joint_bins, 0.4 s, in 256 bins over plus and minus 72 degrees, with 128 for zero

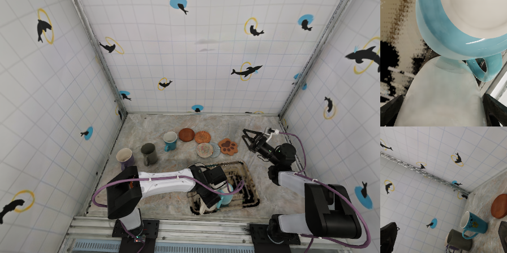R joints -1 80 27 62 -46 73, 362 -188 258, 69 71 11, 36 -21 -91, 96. L joints -68 96 65 -43 3 -9, 134 -26 79, 6 -27 -96, -85 -52 9, 73. Camera -124 46 864, 66 3 -75, 4 -100 -1

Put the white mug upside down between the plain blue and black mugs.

128 128 128 128 128 128 255 128 128 129 127 127 127 87
